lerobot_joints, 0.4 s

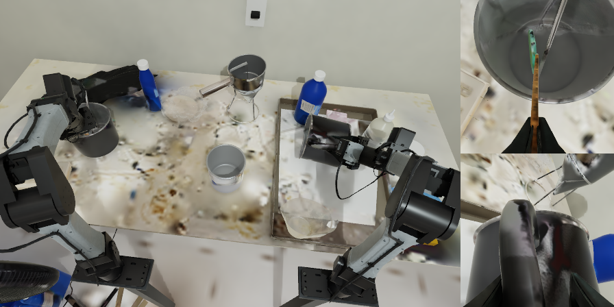R joints -21 101 55 -9 -64 -102, 397 -319 168, 59 73 -36, 68 -20 71, 45. L joints 23 93 74 -41 -8 -12, 372 476 199, 42 30 -86, 57 -82 -1, 5. Camera -146 -8 888, 56 2 -83, 6 -100 2
{"right_j1.pos": -21.0, "right_j2.pos": 101.3, "right_j3.pos": 54.6, "right_j4.pos": -8.9, "right_j5.pos": -64.0, "right_j6.pos": -101.7, "right_grip.pos": 45, "left_j1.pos": 23.2, "left_j2.pos": 93.2, "left_j3.pos": 73.9, "left_j4.pos": -40.6, "left_j5.pos": -7.8, "left_j6.pos": -11.9, "left_grip.pos": 5}

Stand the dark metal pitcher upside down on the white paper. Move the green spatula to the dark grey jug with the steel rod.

{"right_j1.pos": -20.8, "right_j2.pos": 100.4, "right_j3.pos": 54.7, "right_j4.pos": -8.6, "right_j5.pos": -63.1, "right_j6.pos": -101.7, "right_grip.pos": 47, "left_j1.pos": 23.4, "left_j2.pos": 93.0, "left_j3.pos": 73.9, "left_j4.pos": -41.0, "left_j5.pos": -7.6, "left_j6.pos": -11.8, "left_grip.pos": 0}
